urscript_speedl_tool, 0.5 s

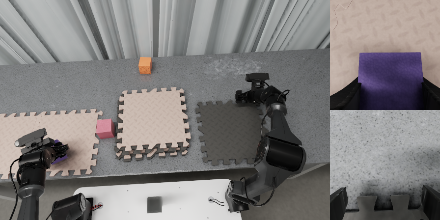R 361 751 534, -2 81 58, 100 0 3, 87. L -444 730 267, -26 83 50, 88 0 47, 55. Camera 795, -2 85 52, 100 2 0

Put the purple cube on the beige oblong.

speedl(in_tool([0.000, 0.000, 0.000, 0.00, 0.00, 0.00]), a=5) # right
rq_move(32) # right
speedl(in_tool([-0.019, 0.001, 0.030, 0.00, 0.00, 0.00]), a=5) # left
rq_move(128) # left
